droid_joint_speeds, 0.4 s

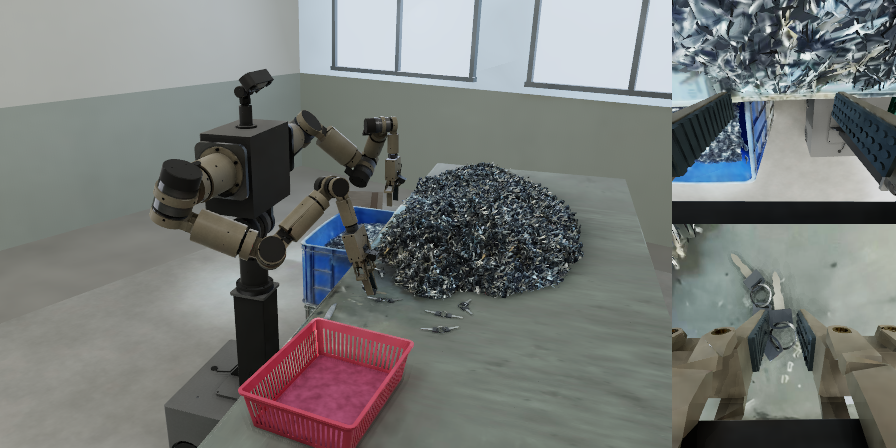R joints 158 -105 49 68 25 -113 -129, 505 -234 51, 31 2 -95, -4 -100 -4, 23. L joints -134 -66 122 -118 -57 132 -56, 389 445 87, 3 -2 -100, -3 -100 2, 76. Camera 941 -1742 820, -32 88 -34, 94 34 0

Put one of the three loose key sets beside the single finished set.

[-0.01, 0.02, 0.15, -0.06, -0.10, 0.04, -0.30, 0.99, 0.00, 0.00, 0.00, 0.00, 0.00, 0.00, 0.00, 0.00]
